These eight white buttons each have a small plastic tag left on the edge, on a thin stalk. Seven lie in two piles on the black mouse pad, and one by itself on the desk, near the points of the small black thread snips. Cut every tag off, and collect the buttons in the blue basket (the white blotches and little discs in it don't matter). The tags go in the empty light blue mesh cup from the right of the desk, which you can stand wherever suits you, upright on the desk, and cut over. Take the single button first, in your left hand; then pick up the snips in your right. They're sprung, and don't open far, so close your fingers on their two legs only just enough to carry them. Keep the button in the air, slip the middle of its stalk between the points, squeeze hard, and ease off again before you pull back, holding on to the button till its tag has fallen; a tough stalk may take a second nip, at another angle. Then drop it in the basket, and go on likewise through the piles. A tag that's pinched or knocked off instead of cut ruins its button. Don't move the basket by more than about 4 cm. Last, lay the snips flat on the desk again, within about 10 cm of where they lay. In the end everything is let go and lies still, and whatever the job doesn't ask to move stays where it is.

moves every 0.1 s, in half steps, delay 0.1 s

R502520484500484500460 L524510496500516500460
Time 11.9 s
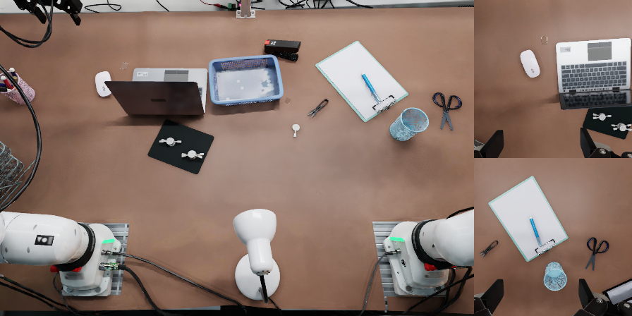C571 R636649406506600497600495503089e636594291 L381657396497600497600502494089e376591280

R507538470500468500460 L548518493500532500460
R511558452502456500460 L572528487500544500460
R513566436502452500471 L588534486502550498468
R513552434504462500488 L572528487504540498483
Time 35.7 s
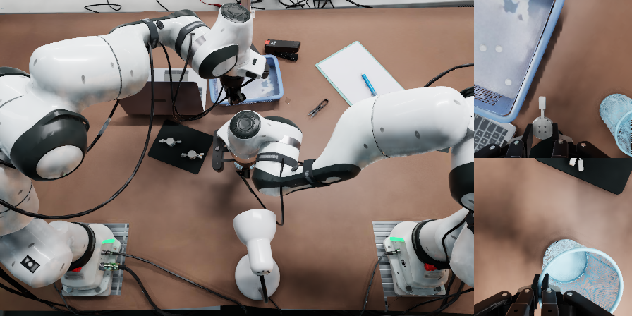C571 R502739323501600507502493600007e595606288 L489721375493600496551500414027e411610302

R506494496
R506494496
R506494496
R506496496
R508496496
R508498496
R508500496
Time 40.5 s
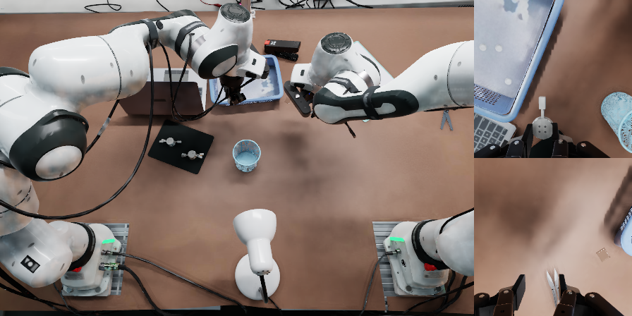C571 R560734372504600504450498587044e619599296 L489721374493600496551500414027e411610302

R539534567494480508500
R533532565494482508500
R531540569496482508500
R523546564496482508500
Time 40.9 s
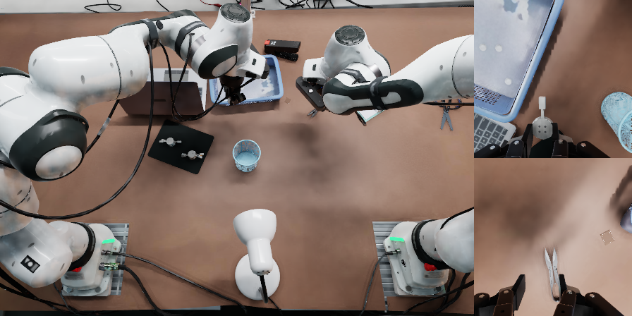C571 R570737379503600503442500582044e621600299 L489721374493600496551500414027e411610302

R511546554496484508500
R501552546496488506500
R493554538498492506500
R489552534498496506500
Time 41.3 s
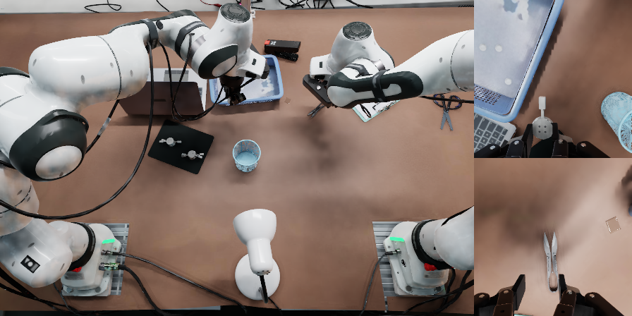C571 R575741384503600501438501578044e622603304 L489721374493600496551500414027e411610302

R487544530500496506500
R487540528500496506500
R487536528500496504500
R490536526
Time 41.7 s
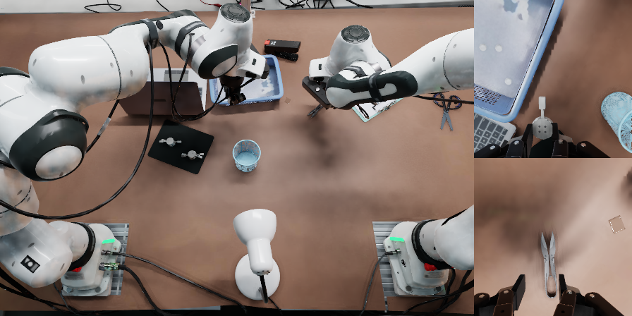C571 R575746385502600501437501578044e621605307 L489721374493600496551500414027e411610302

R489536528
R489538528502496504500
R490538526502496504500
R490534526
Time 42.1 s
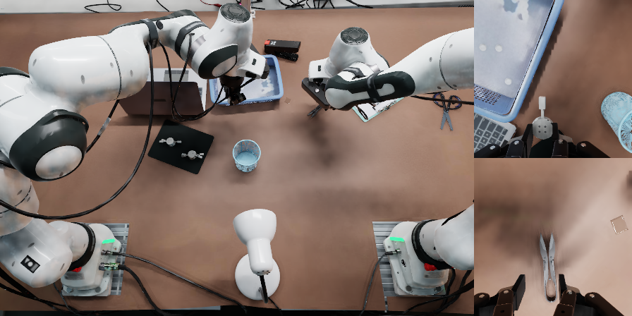C571 R575748385501600500438501578044e621606308 L489721374493600496551500414027e411610302

R492528526
R492522526
R492520526
R492518526
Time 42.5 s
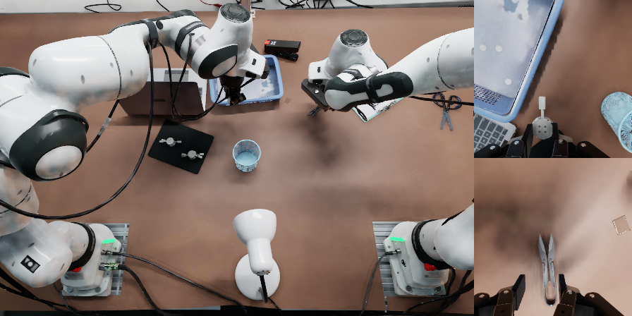C571 R575749385501600500438501578044e621607309 L489721374493600496551500414027e411610302

R492520524
R492518522
R492516514
R492510506
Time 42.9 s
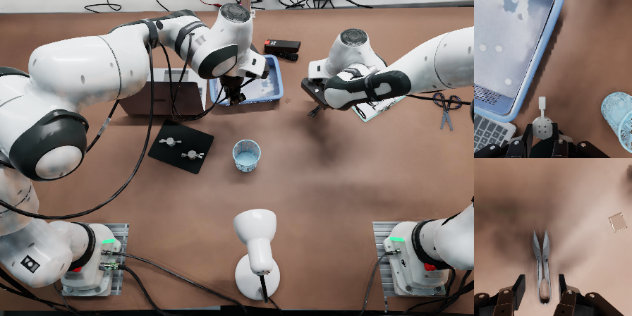C571 R575751388500600501437499577044e620608311 L489721374493600496551500414027e411610302

R494502500
R496496498
R498492496
R502492496
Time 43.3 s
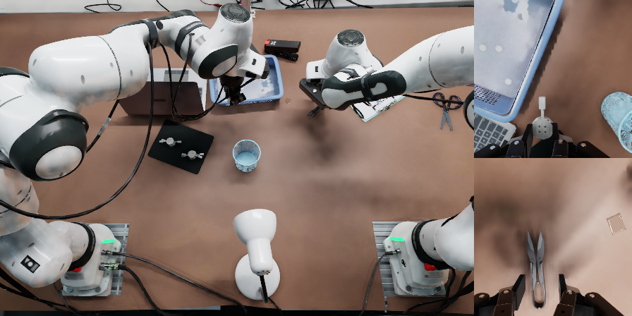C571 R573753389500600501436499577044e619610312 L489721374493600496551500414027e411610302

R504494496
R504494494
R502494494
R502494494
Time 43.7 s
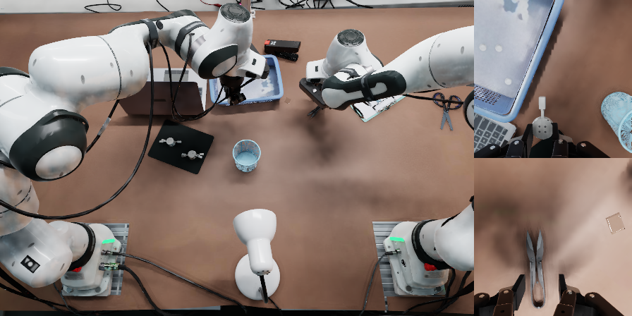C571 R573753389500600501436499577044e619610312 L489721374493600496551500414027e411610302

R502494494
R502494494
R502496492
R502498492
R504500490
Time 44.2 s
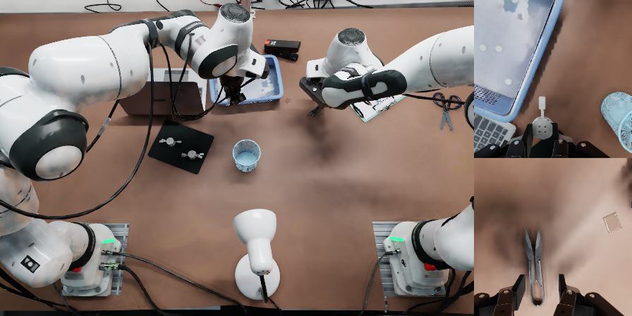C571 R573752389500600502436499577044e619609312 L489721374493600496551500414027e411610302

R504500492
R502500494
hold
hold
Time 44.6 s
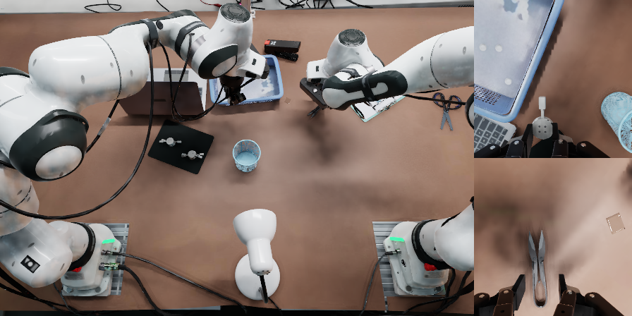C571 R574752388500600501436499577044e619609311 L489721374493600496551500414027e411610302

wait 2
R502508496500494500500
R504516494500490500500
R504522494500490500500
R504524496500492500500
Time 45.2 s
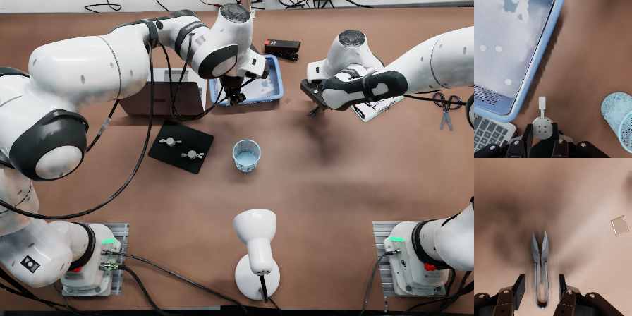C571 R574752387500600500434500575044e619609311 L489721374493600496551500414027e411610302

R502522502
R500524508
R498526512
R496528514
